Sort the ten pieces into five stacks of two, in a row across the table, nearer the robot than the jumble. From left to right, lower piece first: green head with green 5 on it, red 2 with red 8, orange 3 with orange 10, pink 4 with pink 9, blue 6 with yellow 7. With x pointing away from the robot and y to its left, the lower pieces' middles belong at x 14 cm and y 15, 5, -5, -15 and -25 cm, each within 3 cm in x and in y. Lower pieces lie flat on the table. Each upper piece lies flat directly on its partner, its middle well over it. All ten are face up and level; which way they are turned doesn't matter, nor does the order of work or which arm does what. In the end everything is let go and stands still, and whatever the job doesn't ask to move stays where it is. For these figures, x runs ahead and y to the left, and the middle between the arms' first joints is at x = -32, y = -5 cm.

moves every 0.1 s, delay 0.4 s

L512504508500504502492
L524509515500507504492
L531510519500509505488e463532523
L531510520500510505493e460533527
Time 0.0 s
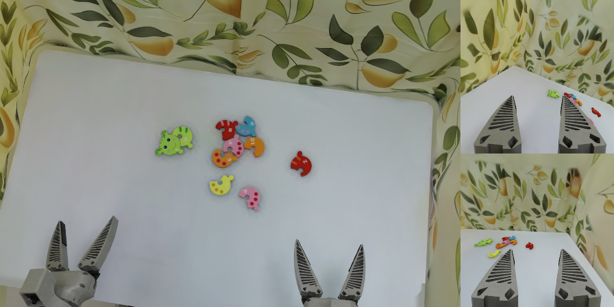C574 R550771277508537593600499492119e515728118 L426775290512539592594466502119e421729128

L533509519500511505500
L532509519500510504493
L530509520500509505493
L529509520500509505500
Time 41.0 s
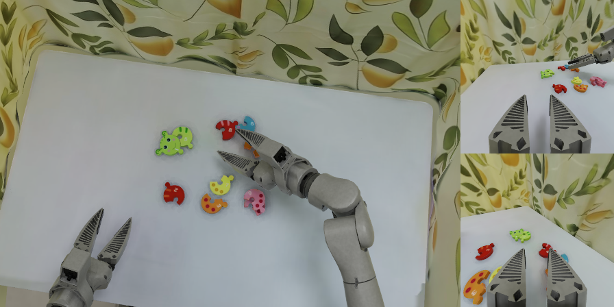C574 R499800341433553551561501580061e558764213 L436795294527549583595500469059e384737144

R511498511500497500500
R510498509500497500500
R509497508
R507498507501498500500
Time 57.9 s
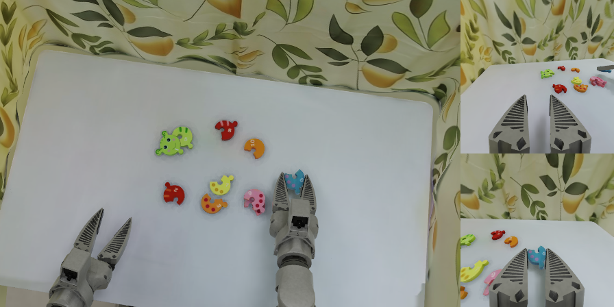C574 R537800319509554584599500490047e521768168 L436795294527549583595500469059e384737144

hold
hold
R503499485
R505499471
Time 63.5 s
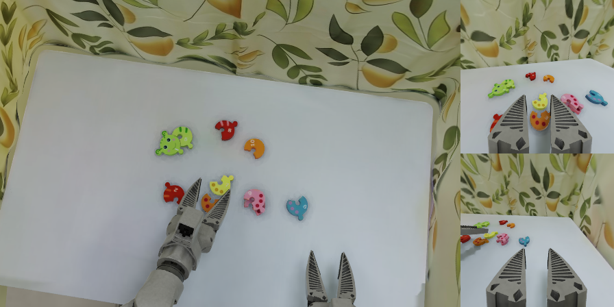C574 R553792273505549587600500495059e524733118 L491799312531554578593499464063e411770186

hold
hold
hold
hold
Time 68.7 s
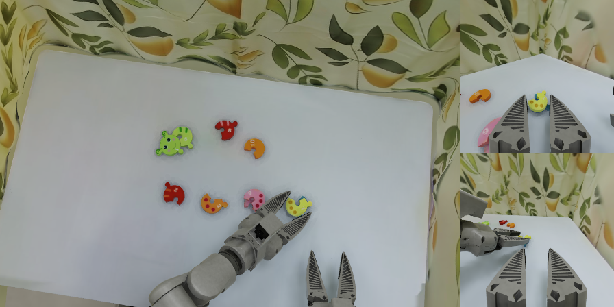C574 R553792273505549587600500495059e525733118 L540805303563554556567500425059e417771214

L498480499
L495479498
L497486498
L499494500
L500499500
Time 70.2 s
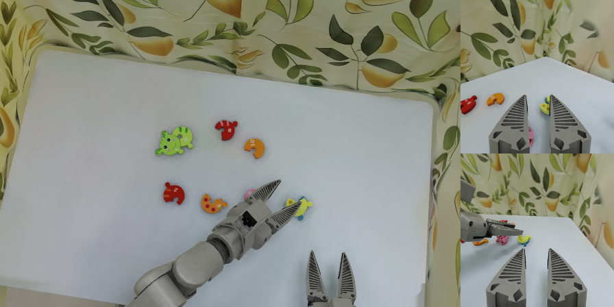C574 R553792273505549587600500495059e525733118 L533799309563554556567500426060e414769218

L482500525
L478499529
L486499520
L488499517
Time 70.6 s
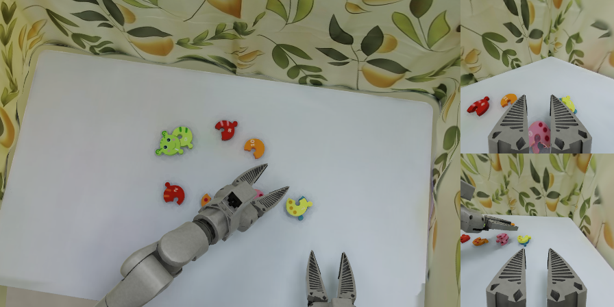C574 R553792273505549587600500495059e525733118 L526799318563554555566500425062e409767223

L489500516
L489500516
L492499512
L494499510
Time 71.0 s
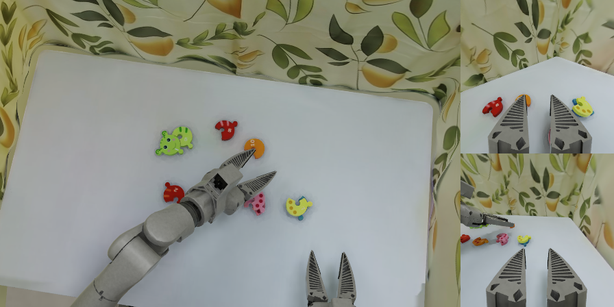C574 R553792273505549587600500495059e525733118 L519799327563554555566500425062e405765227

L495499508
L496499507
L496499506
L497499505
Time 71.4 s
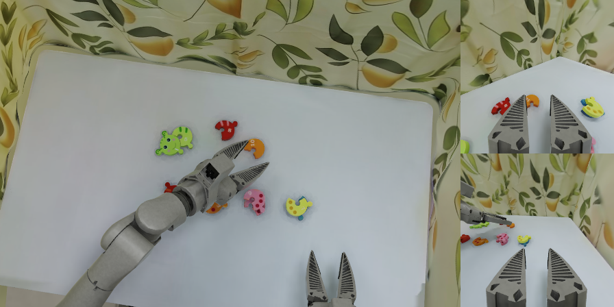C574 R553792273505549587600500495059e525733118 L515799332563554556566500425062e403764229

L497499505
L497499505
L498499504
L499499503
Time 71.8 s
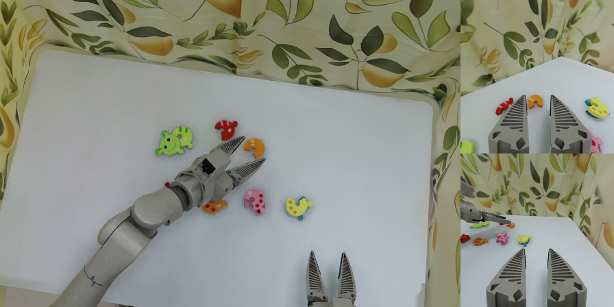C574 R553792273505549587600500495059e525733118 L514800335563554556566500425062e402763231

L500498501
hold
hold
hold
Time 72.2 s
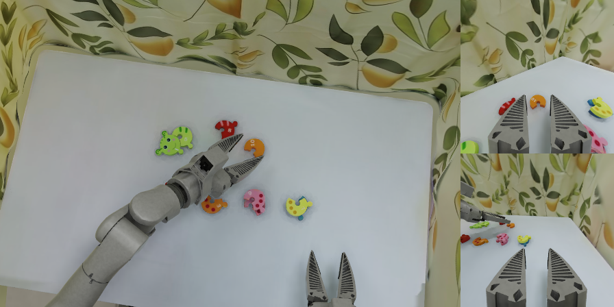C574 R553792273505549587600500495059e525733118 L512800336563554556566500425062e401762231

hold
L505509505
L509518508
L508521506
L505519504
L503515502
L503511501
L502506500500500501479
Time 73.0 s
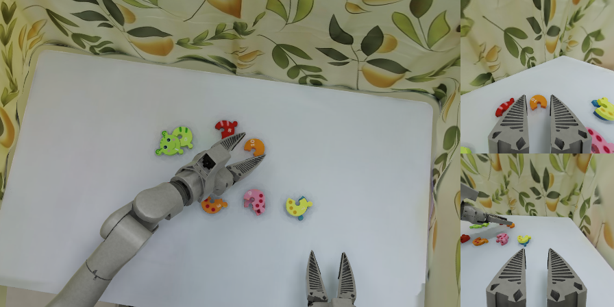C574 R553792273505549587600500495059e525733118 L514804338563554555566499425062e402762232

L502503499500500501479
L501501500501500501491
L500502499501500500494
L500501499500500500494
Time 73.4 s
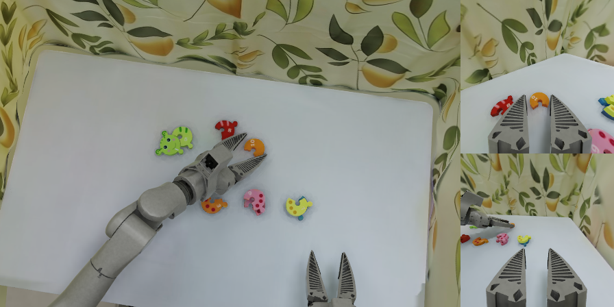C574 R553792273505549587600500495059e525733118 L515809340563554556566500425056e403762232

L499502499500500501494
L500494500500500501482
L500487500
L501475501
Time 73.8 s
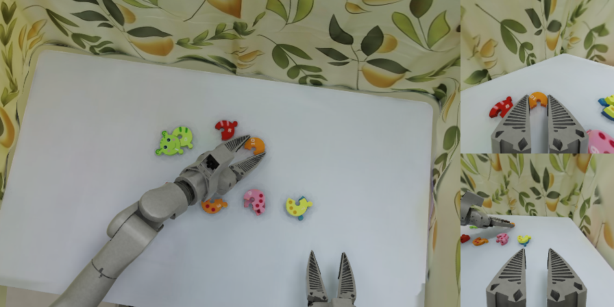C574 R553792273505549587600500495059e525733118 L516809339563554556566500425048e403762232

L500467502
L500477501
L500491501
hold
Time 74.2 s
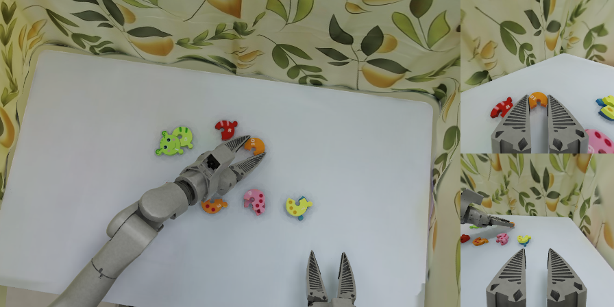C574 R553792273505549587600500495059e525733118 L516806339563555555566501425048e404762233

hold
L492499488
L483499476
L485503477
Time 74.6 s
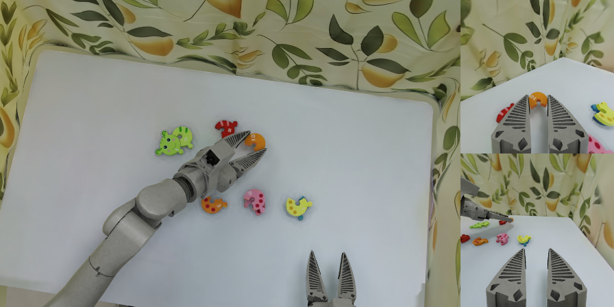C574 R553792273505549587600500495059e525733118 L516799339563555556566501425048e403762234

L484504476
L481502472
L478504467
L485505476
L486505475
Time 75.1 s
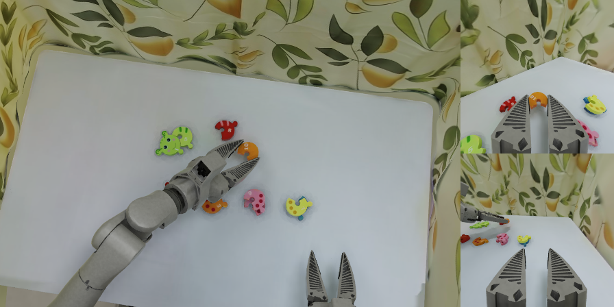C574 R553792273505549587600500495059e525733118 L510798332563554556566501425048e399763228

L482503471
L480504466
L487503475
L488505474
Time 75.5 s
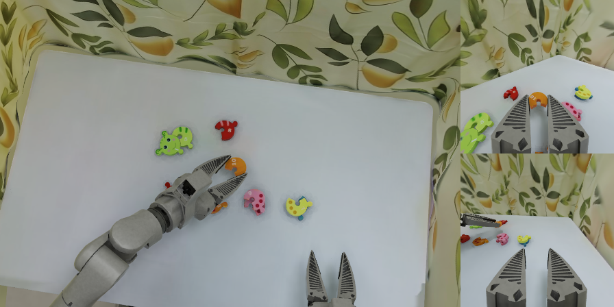C574 R553792273505549587600500495059e525733118 L503798323562554556567501425048e392763218

L484506471
L486507473
L492512481
L496516487
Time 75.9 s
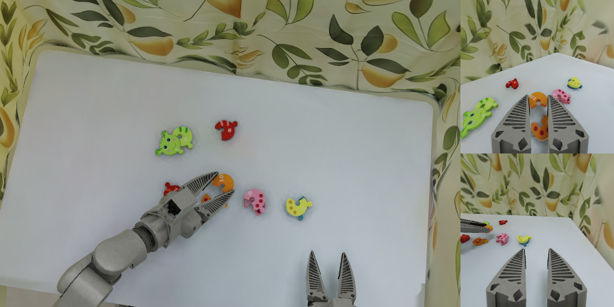C574 R553792273505549587600500495059e525733118 L496798313562554556567501425048e386762207

L497516493
L498512497
L500506498500500499514
L501503497500500499514
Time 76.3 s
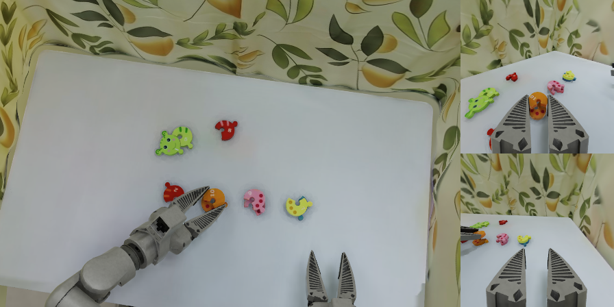C574 R553792273505549587600500495059e525733118 L491801305563554556566501425048e381760198

L501502498500500500512
hold
hold
hold
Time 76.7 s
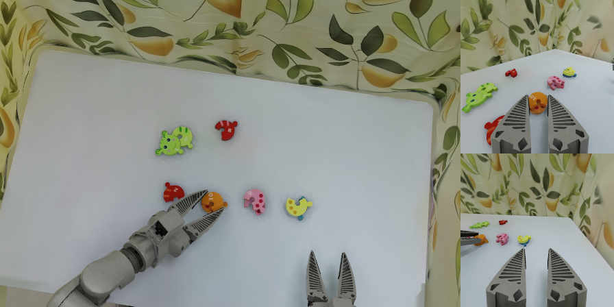C574 R553792273505549587600500495059e525733118 L490805304563554556567500425053e380759196

hold
L500493500
L500485500
L498480499
L496479497
L497488497
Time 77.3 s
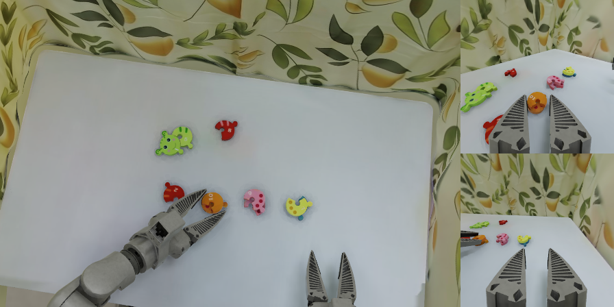C574 R553792273505549587600500495059e525733118 L490805304563554556567500425059e380759195

L500497497
L500500498
hold
hold
